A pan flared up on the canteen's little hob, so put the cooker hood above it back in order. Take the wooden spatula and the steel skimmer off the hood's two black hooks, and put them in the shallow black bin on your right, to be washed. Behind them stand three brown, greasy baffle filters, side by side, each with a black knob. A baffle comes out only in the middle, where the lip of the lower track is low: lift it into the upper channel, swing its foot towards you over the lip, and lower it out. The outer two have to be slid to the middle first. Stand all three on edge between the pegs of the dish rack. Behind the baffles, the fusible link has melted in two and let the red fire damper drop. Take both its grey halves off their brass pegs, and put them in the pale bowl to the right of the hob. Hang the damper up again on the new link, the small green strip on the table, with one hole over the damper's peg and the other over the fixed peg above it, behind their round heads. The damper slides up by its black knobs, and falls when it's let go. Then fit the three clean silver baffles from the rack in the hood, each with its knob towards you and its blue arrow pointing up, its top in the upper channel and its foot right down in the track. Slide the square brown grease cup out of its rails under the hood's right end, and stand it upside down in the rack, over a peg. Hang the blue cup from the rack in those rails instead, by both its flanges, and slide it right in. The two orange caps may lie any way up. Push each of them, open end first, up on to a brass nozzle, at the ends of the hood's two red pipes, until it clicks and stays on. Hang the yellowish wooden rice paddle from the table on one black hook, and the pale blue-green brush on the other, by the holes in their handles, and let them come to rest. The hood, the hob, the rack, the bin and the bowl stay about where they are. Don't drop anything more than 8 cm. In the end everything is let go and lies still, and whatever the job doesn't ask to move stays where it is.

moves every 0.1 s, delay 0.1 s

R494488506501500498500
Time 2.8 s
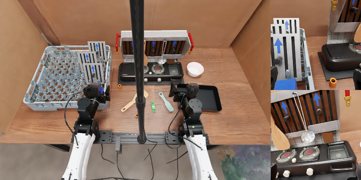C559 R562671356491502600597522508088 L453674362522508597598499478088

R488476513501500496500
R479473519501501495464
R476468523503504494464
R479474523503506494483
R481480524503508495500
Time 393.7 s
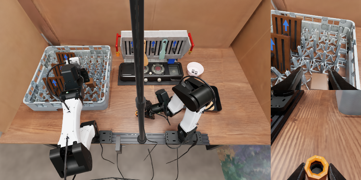C559 R505711327408538490490502599023 L425659376483543589598500519030

R505497515501505500490
R510496529501511499490
R509496526501510500490
R514496528501511500490
R520496531500514499490
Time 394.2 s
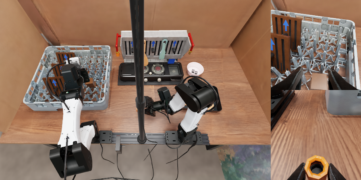C559 R506710332407538496496501600023 L425659376483543589598500519030

R521494534501515499490
R524491532502514500490
R528491531501515501490
R528490528502514501490
R529490526502513501490
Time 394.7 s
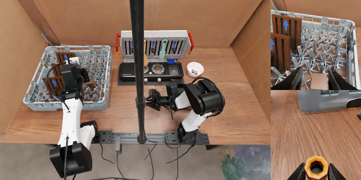C559 R517706345409537517519501598023 L425659376483543589598500519030

R531490526501513501490
R533489528502514501490
R522492518503509501490
R522492518502509501490
R527492520501510501490
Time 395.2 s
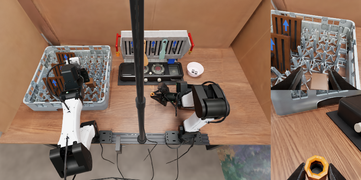C559 R528702355413536534537501593023 L425659376483543589598500519030

R533488526501513500490
R523490519502509500490
R523491520502509499490
R527493522500511499490
R534491528500514498490
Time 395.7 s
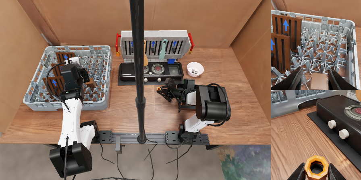C559 R539699362419535546550502586023 L425659376483543589598500519030

R526493522501511498490
R528494522499512498490
R532496524497514499490
R537495529497516498490
R538495530497517498490
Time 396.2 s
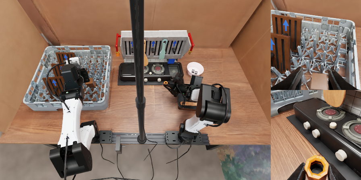C559 R550694371426535558563501578023 L425659376483543589598500519030

R539497529496517499490
R540498529495517499490
R530503521495513499490
R530502520496514499490
R534501522496515499490
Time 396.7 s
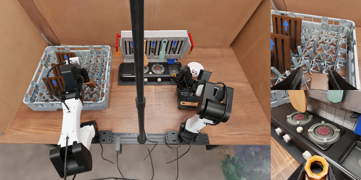C559 R562689381438535570575501566023 L425659376483543589598500519030

R541498528496518499490
R533500523497514499490
R534501521496515499490
R537500523497517499490
R544496527497519499490
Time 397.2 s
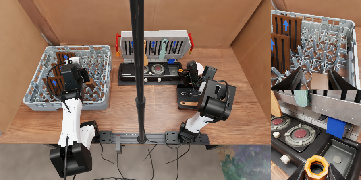C559 R571686388448536577583501556023 L425659376483543589598500519030

R534501520497515500490
R529499524497515500490
R524496529497515500490
R521496525498512499490
R511496524497509500490
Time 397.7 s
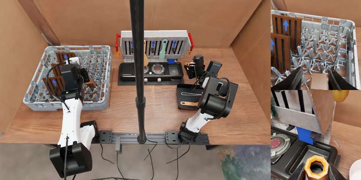C559 R583681397463536586592501540023 L425659376483543589598500519030

R500497525496506500490
R497492522497504500490
R499488517498504499490
R503488510498504499490
R503486507498504499490
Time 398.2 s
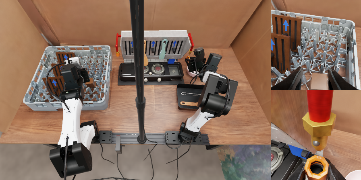C559 R583675405465536586593502537023 L425659376483543589598500519030

R503489505500503498490
R503490504501503498490
R502494503501502498490
R502496503501502498490
R502496503501502498490
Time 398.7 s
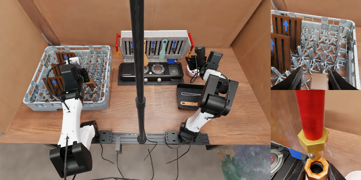C559 R584673405466537586593503535023 L425659376483543589598500519030

R502496503500502498490
R502496503501502498490
R501496502
hold
hold
hold
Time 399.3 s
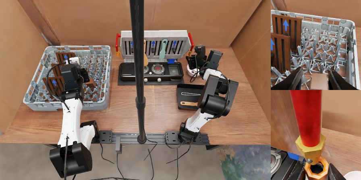C559 R584672406468538587594502534023 L425659376483543589598500519030

hold
R499498498
R498496495
R498496495
R498500496
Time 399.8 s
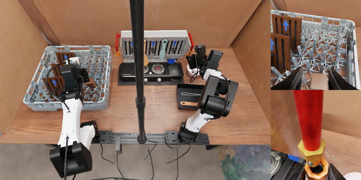C559 R584671406469537587594500534023 L425659376483543589598500519030

R498506497497500501490
R499507497497500501490
R499507497497500501490
R500506498
R500505498
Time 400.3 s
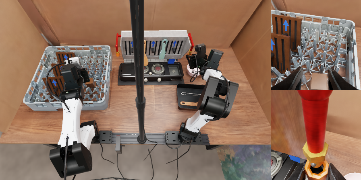C559 R584669405469537588594500534023 L425659376483543589598500519030

R500504499
R500503499
R500503499
R500502499
R500502499
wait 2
R503487502503500500490
R507472504506500501490
R505453505511498500490
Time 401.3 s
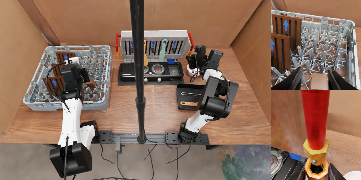C559 R584670405468538587594501534023 L425659376483543589598500519030

R501437505516496498490
R502443503514497498490
R502451502511498499490
R502447503511498498490
R502444502512498498490
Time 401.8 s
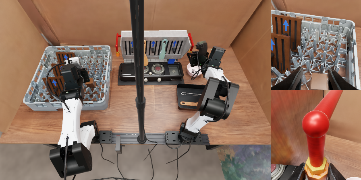C559 R583664406467536587594501535023 L425659376483543589598500519030

R502444503514498497490
R502444503515498497490
R501455502512498497490
R501463501509498497490
R501469500508499498490
R501469500508499498490
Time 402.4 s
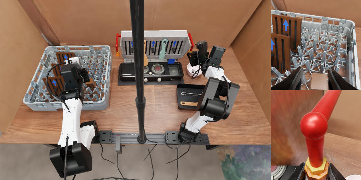C559 R583664405467538587594503534023 L425659376483543589598500519030

R500474500507499498490
R500478500506499498490
R500481499505499498490
R500484499504500498490
R500487499503500498490
R501490498
R501493498502500499490
R501494498
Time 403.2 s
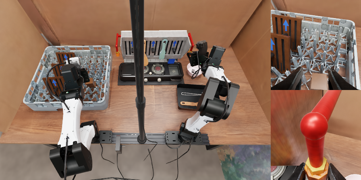C559 R583664405468538587594503534023 L425659376483543589598500519030

R501494498
R501494498
R501494498
R501494498
R501494498
R501494498
R500494498
R499494498
R499480505505499499490
R499465511510498498490
R500466511510498498490
R501467510509499499490
R501473508508499499490
R501477507506499499490
R500481506505499499490
R500483505504499499490
R501486504504499499490
R501488503503500499490
R500491502502500499490
R500494501501500499490
R501494501
R501494501
R500494501
R500494501
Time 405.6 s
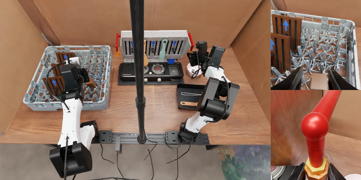C559 R583664405468538587594502533023 L425659376483543589598500519030

R500494501
R500494501
R500494501
R501494501
R500494501
R500494501501499500514
R500494501501499500507
R500494502
R500499504
R500503503
